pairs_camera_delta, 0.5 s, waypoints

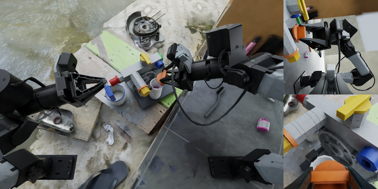R 80 -65 453, -80 4 60, 25 -89 39, 40. L -106 -32 349, 95 -29 14, 5 -30 -95, 10. Camera 692, 0 -39 -92

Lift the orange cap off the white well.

R: position x=+45 y=-11 z=+42 rotation rx=+3.3 ry=+2.2 rz=+7.0 grip=-40 | L: position x=+0 y=+0 z=+0 rotation rx=+0.4 ry=+0.1 rz=-0.1 grip=-10
